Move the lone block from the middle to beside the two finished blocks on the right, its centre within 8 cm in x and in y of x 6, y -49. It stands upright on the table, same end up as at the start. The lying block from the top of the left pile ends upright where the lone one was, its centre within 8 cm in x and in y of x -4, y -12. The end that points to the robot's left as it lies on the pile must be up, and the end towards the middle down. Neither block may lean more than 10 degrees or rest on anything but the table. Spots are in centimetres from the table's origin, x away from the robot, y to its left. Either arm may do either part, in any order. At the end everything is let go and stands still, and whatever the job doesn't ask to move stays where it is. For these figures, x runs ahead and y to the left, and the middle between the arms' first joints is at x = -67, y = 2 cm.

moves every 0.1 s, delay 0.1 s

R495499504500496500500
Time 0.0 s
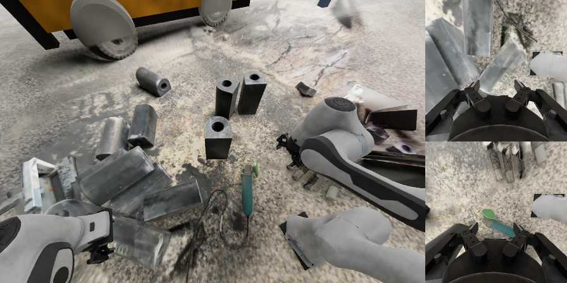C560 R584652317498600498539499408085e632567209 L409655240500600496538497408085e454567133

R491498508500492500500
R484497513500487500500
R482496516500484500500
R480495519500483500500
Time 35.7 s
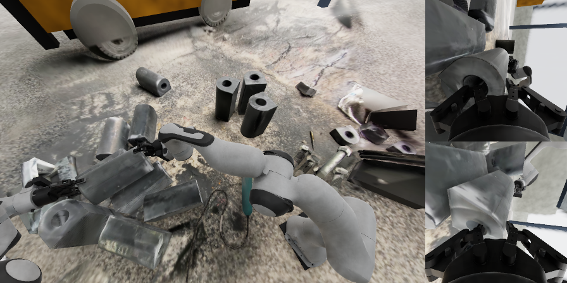C560 R403669331407530481471405494050e550614280 L353667292586524545519403516044e385596206

R497477500 L499490499
R497478500 L499491499
R497478500 L499491499
R497478500 L499491499
R497479500 L499492499
R497479499 L499492499
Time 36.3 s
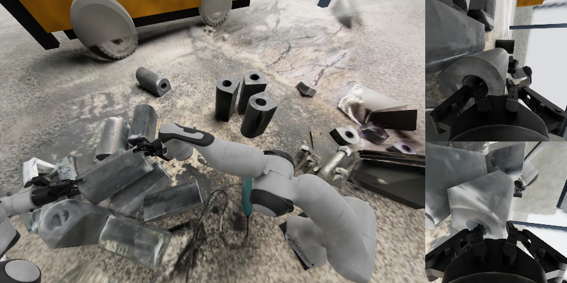C560 R403669331407530481470405494050e551614280 L353666292586524545519403517044e386596206

R497479499 L499492499
R498479500 L500492500
R500478501 L502492501
R503477503 L505491504
R506477506 L507490506501501499490
R510477509499501503490 L510490511
R512477510499501503490 L512490512
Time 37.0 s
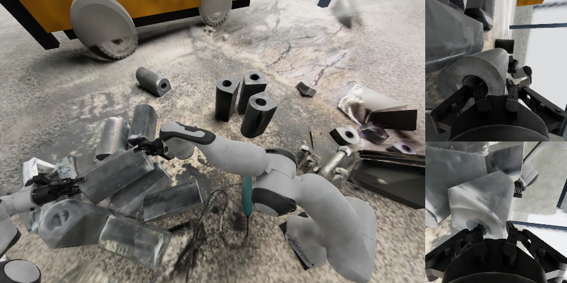C560 R405667332407530481470405495050e552611281 L355665293586524544519403517044e387595206

R515476512499502504490 L515489514500501499490
R516474513498502504490 L516488514
R519474515498502505490 L519487517500502499490
R521473516498502505490 L521487518500502499490
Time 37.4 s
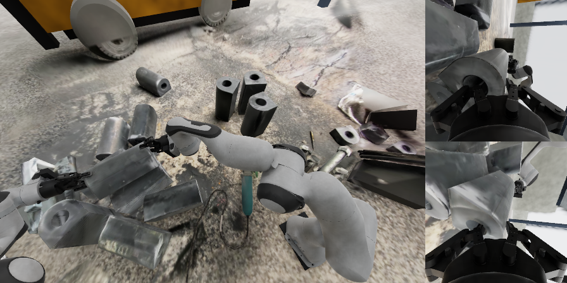C560 R413666337406530483470405496050e557605282 L362663300587525542520403517044e390593209

R523474517498503505490 L523487520500502500490
R524475518498503505490 L524486520499502500490
R525477517498503506490 L525487520499502501490
R525479517497503507490 L525488520499502502490
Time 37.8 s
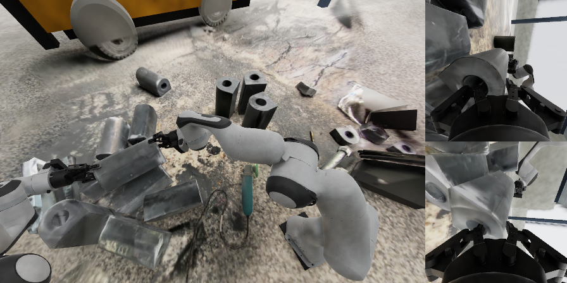C560 R422665343405528486472404498050e562599284 L370660307588527539522404518044e393592211

R525482517497503507490 L525490519499502502490
R525482517497502507490 L525490519498502502490
R525483516497502507490 L525491519498502502490
R525484516497503508490 L525491519498503502490
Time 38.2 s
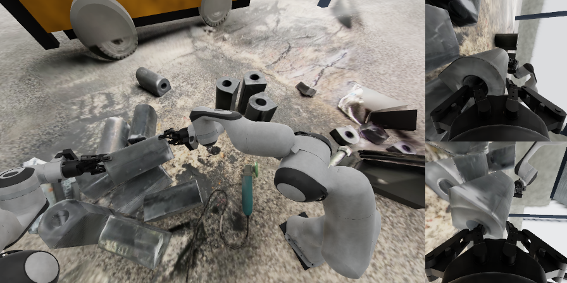C560 R434666349403523488476403502050e568595287 L381658316588532535527406520044e399590213

R525486515497503508490 L525492518498503503490
R525486515497503508490 L525492517498502503490
R526487515497503508490 L526492517498502503490
R526487515497503508490 L527493517498502503490
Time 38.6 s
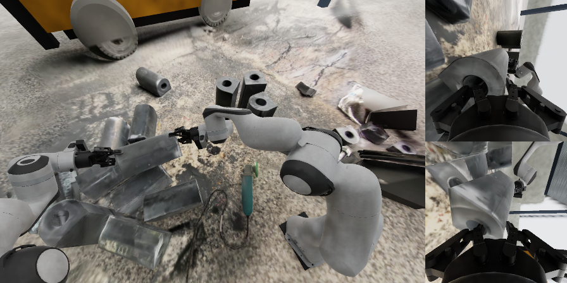C560 R447669355402517491483402507050e573592290 L393657324587539530534408522044e404588216

R526490514497503508490 L527494517498502503490
R526491514497503508490 L526495516498502503490
R526491513497503508490 L526495516498502503490
R527491513498503508490 L527495516499503503490
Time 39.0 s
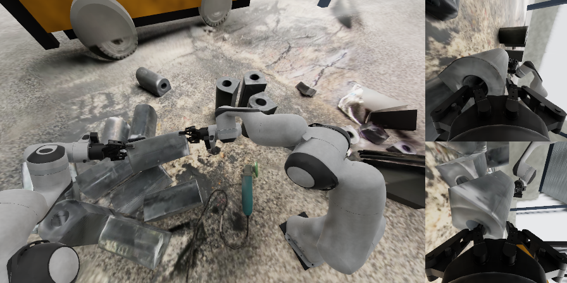C560 R457674359401511494488401510050e578592293 L403657330586544527539411524044e408588218

R528490512498503508490 L527496515499503502490
R528491512498503507490 L528497515499503502490
R528492511498503507490 L528498514499503502490
R528492511498503507490e518496507 L528497513499503502490
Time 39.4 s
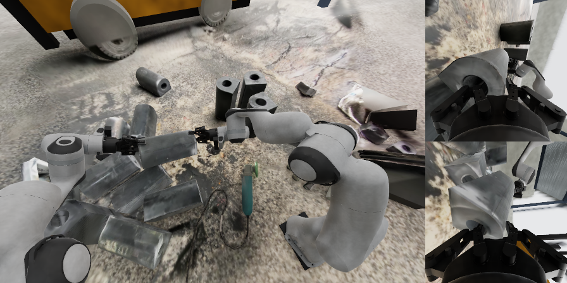C560 R470679363400506498494401513050e583591296 L417659337584550522545414524044e413589222

R528493510498504508490e518497508 L528498513498503502490
R528494510498504507490 L528499512499503502490
R526494509498503507490 L526500511499502502490
R524493508498503507490 L524499510499502502490
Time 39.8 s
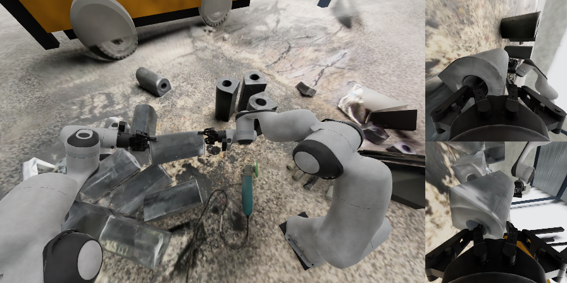C560 R481683365400502502499401515050e587592299 L427661342583553518549416524044e417590225

R521492507499503507490 L521498509499502502490
R519492507499503507490 L519498509499502502490
R516491507499502506490 L516498507499502501490
R514490506499502506490 L514497506499501501490
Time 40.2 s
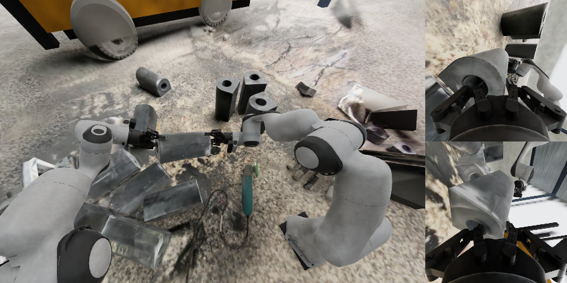C560 R491688366400498505503401517050e590593302 L437663345581557514553419524044e421591227

R511487506500501506490 L511496505500501501490
R509486505500501506490 L509495504
R504488505500501505490 L504499502
R501491503500500504490 L500502501
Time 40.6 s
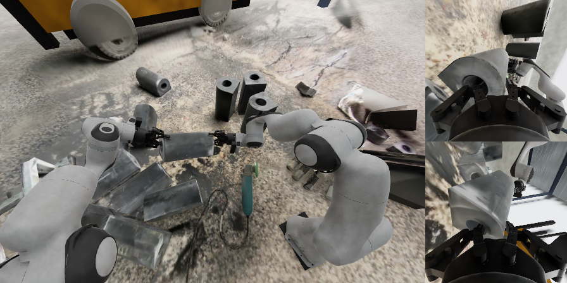C560 R495690367400496507505402517050e592595303 L441664347580558513555420523044e422592228

R499493503500500504490 L498502500
R499492504500500504490 L498498501
R500490505500500504490 L499495501
R500493505 L499495501
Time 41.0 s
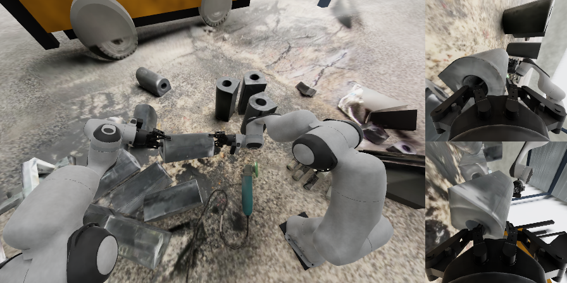C560 R495692367400494506507402517049e592596305 L441666346580558513555420524044e422593229

R500496505 L499496501
R500499505 L499496501
R500500505 L499496501
R500500505 L499496501
